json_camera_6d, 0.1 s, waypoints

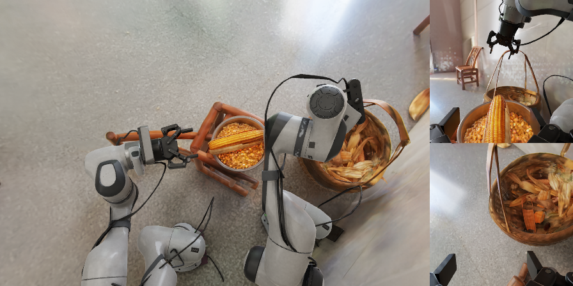R 365 -114 882, 37 -8 93, 15 99 2, 88. L -65 -2 890, 97 -20 12, 23 93 -28, 88. Camera 1412, 0 -28 -96
{"right": {"position": [0.365, -0.114, 0.882], "rotation": [0.916, -0.131, -0.379, 0.151, 0.988, 0.022], "gripper": 0.088}, "left": {"position": [-0.065, -0.002, 0.890], "rotation": [0.054, -0.304, -0.951, 0.226, 0.932, -0.285], "gripper": 0.088}}

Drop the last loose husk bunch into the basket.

{"right": {"position": [0.365, -0.113, 0.883], "rotation": [0.918, -0.136, -0.373, 0.155, 0.988, 0.020], "gripper": 0.088}, "left": {"position": [-0.068, -0.001, 0.893], "rotation": [0.050, -0.306, -0.951, 0.224, 0.931, -0.288], "gripper": 0.088}}
